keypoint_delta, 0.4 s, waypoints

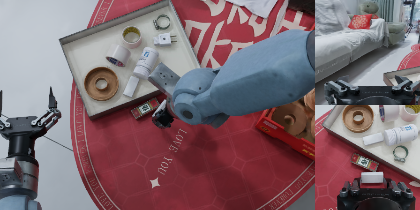R 15 1082 285, -20 97 16, 62 0 78, 50. L -281 974 308, -8 29 95, 100 1 8, 104. Camera 1101, 0 96 27, 100 0 0

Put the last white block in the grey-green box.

R482435516524499530469498469
